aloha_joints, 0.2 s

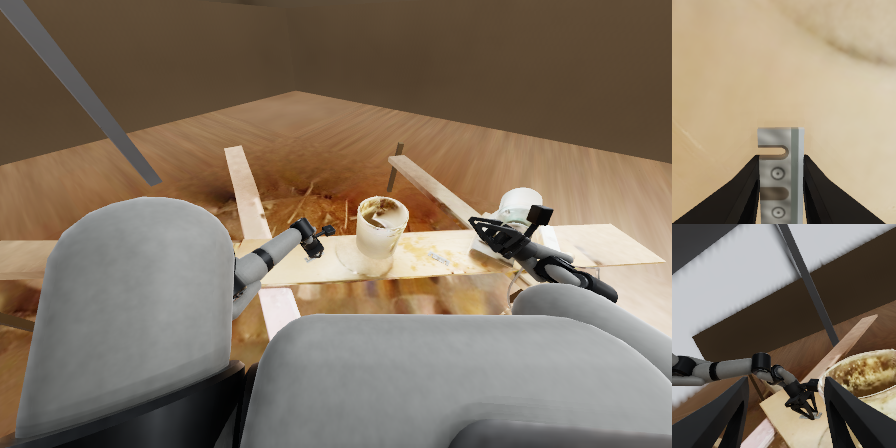R joints 32 45 43 -113 72 27 -82, 411 -314 323, 45 84 29, 85 -31 -43, 49. L joints -19 24 -36 -82 -12 51 -44, 528 137 13, 15 -22 -96, -83 -56 0, 27. Torso joints 680. Base. Camera 63 58 679, 69 0 -72, 0 -100 0
[-0.335, 0.423, -0.633, -1.437, -0.216, 0.884, -0.763, 0.30, 0.566, 0.778, 0.751, -1.975, 1.254, 0.468, -1.436, 0.55, 0.680, 0.000, 0.000, 0.000]

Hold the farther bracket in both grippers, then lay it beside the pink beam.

[-0.338, 0.420, -0.633, -1.432, -0.218, 0.884, -0.763, 0.00, 0.566, 0.778, 0.751, -1.975, 1.254, 0.468, -1.436, 0.56, 0.680, 0.000, 0.000, -0.001]
